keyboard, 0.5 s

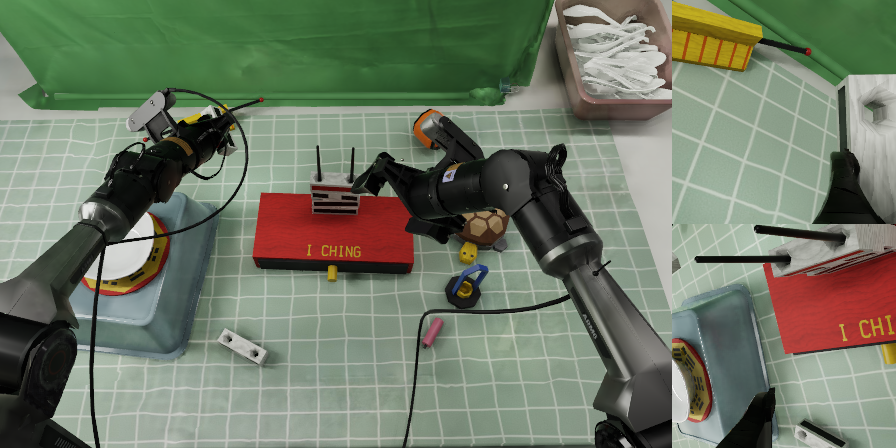R 61 599 333, -54 79 30, 75 61 -26, 98. L -211 664 511, 16 59 79, 80 -55 24, 24. Camera 848, -1 89 45, 100 2 0

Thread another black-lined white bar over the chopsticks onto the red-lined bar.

R> a33 f7 s14 k10 e4 j7 L> f9 s60 i10 q1 l6 x24
